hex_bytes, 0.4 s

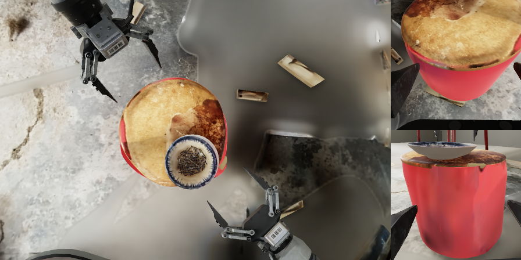R 170 670 -46, -66 12 75, 74 -9 67, 99. L -4 619 138, 54 60 -59, -77 6 -64, 100. Camera 835, 16 98 9, 99 -16 0

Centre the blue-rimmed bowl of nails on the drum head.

83480268580180480204DAD67E3805726748830039
